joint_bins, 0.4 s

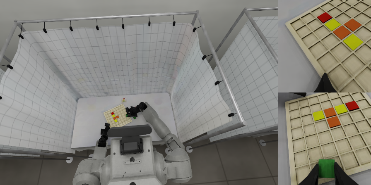R joints -10 -18 33 90 17 -17 74, 450 54 38, -15 74 -66, 99 13 -8, 23. L joints -39 14 -1 -118 -1 26 7, 358 239 19, 78 -13 -62, -24 -96 -11, 0. Camera 37 -30 1355, 44 -3 -90, -7 -100 0

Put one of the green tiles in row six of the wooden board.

116 135 154 127 144 129 136 46 128 128 128 128 128 128 128 0
